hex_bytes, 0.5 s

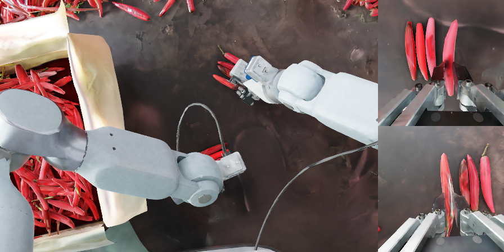R 121 1194 289, -36 90 22, 52 0 85, 11. L 66 1194 56, 17 98 7, 41 0 -91, 11. Camera 1242, 0 99 15, 100 0 0

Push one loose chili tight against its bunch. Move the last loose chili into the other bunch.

8458559AC8088147FDBE683D7B19797F17E9800BF6
